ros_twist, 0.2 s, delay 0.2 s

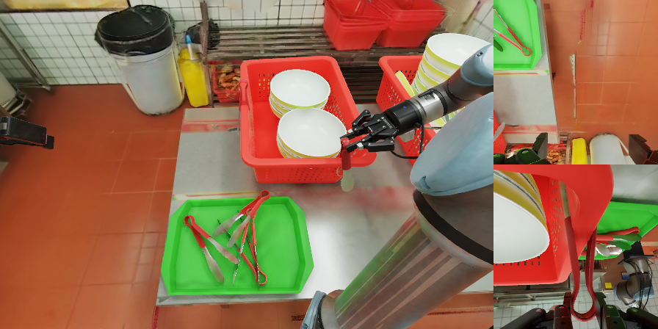R 498 -298 264, -17 88 -44, -98 -16 6, 29. L 374 363 424, 49 -1 -87, 0 100 -1, 88. Camera 77 -17 745, 60 -2 -80, -3 -100 0

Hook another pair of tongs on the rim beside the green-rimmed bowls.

right_twist: {linear: {x: -0.001, y: -0.014, z: 0.030}, angular: {x: 0.00, y: 0.01, z: -0.02}}
right_gripper: {position: 0.054}
left_twist: {linear: {x: 0.027, y: -0.260, z: -0.113}, angular: {x: 0.18, y: 0.21, z: -0.38}}
left_gripper: {position: 0.054}
